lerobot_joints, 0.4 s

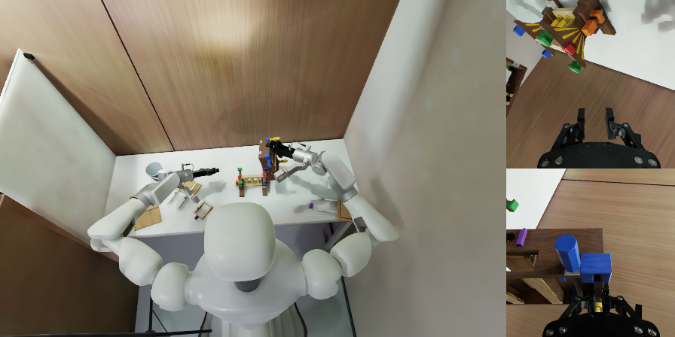R joints 67 61 -55 -98 -7 -22 34, 552 -127 348, 59 75 -29, 13 27 96, 8. L joints -98 52 120 -83 61 -24 21, 561 139 170, 42 -76 -50, 52 65 -56, 25. Camera -136 -29 1298, 52 -2 -85, -7 -100 -3
{"right_j1.pos": 67.1, "right_j2.pos": 60.8, "right_j3.pos": -55.1, "right_j4.pos": -98.3, "right_j5.pos": -7.4, "right_j6.pos": -21.5, "right_j7.pos": 34.1, "right_grip.pos": 11, "left_j1.pos": -98.4, "left_j2.pos": 52.5, "left_j3.pos": 119.6, "left_j4.pos": -82.8, "left_j5.pos": 60.7, "left_j6.pos": -23.6, "left_j7.pos": 21.3, "left_grip.pos": 35}

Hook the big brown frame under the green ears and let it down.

{"right_j1.pos": 58.5, "right_j2.pos": 56.6, "right_j3.pos": -54.3, "right_j4.pos": -102.1, "right_j5.pos": -5.6, "right_j6.pos": -12.3, "right_j7.pos": 17.3, "right_grip.pos": 0, "left_j1.pos": -95.5, "left_j2.pos": 56.9, "left_j3.pos": 115.3, "left_j4.pos": -88.2, "left_j5.pos": 43.7, "left_j6.pos": -27.0, "left_j7.pos": 11.2, "left_grip.pos": 33}
